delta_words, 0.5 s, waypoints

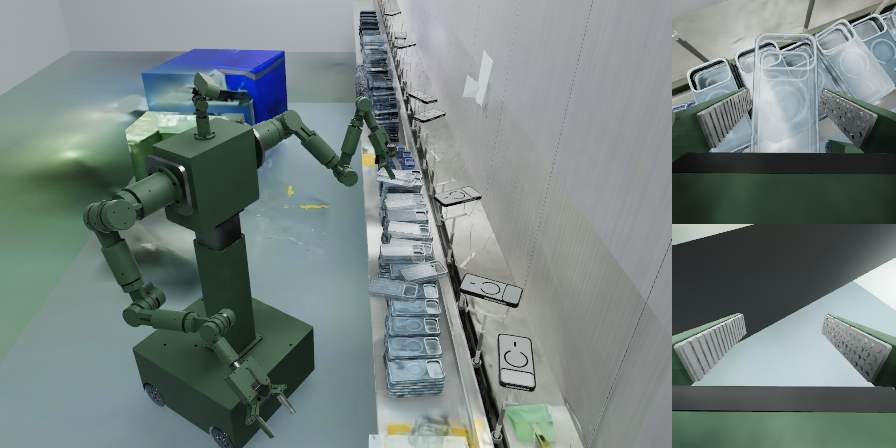R -150 1322 993, 62 66 -42, -56 0 -83, 85. L 266 1087 2105, 46 86 -21, -41 0 -91, 80. Base. Head 59 28. Camera 1293, 0 54 84, 100 0 0

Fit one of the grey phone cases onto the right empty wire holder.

R right 0 L right 94 up 155 near 74 ccw 17 tipleft 1 close 5 B500500500 E500500
